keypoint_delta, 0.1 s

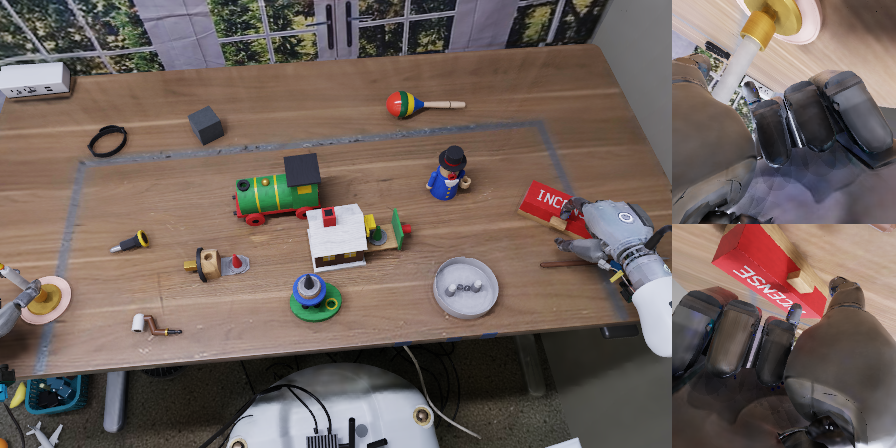R 425 814 464, -15 91 38, -28 33 -90, 37, tips -48 -145 227, -43 -192 228, -17 -148 123, 4 -150 118, 19 -160 112. L -539 802 353, 38 57 73, -91 10 40, 37, tips -70 137 224, -70 184 225, -34 144 125, -13 145 122, 3 153 113. Camera 879, 0 86 50, 100 0 0

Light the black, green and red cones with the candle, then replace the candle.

R501498501502497506500501498i500500500 L500500500496499502504499499t500500500i500500500l500500500
